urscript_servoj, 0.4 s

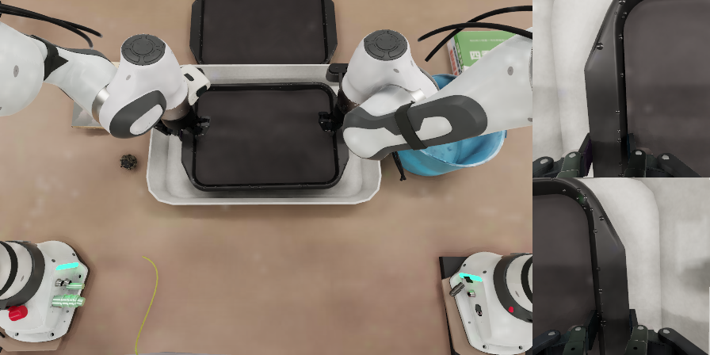R joints 48 18 -5 -136 4 155 41, 371 -182 43, 1 0 -100, 0 -100 0, 37. L joints -44 16 2 -142 -2 158 -41, 351 214 43, -1 0 -100, 3 -100 0, 37. Camera 1 3 860, 28 1 -96, 2 -100 0
servoj([0.8355, 0.3176, -0.0881, -2.3766, 0.0662, 2.7014, 0.7158]) # right
rq_move(147) # right
servoj([-0.7663, 0.2746, 0.0279, -2.4869, -0.0358, 2.7503, -0.7181]) # left
rq_move(147) # left

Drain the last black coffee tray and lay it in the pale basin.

servoj([0.8352, 0.3031, -0.0817, -2.3808, 0.0617, 2.6884, 0.7064]) # right
rq_move(255) # right
servoj([-0.7649, 0.2707, 0.0320, -2.4878, -0.0208, 2.7436, -0.7288]) # left
rq_move(255) # left
